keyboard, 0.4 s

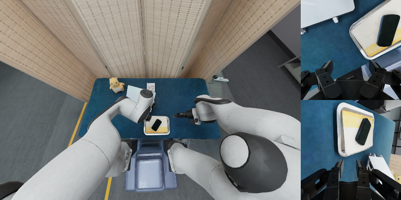R 224 774 153, -75 67 0, -67 -75 1, 28. L -76 705 130, -16 97 -20, 83 2 -56, 75. Camera 884, -1 93 38, 100 1 0

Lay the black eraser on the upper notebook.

R> x1
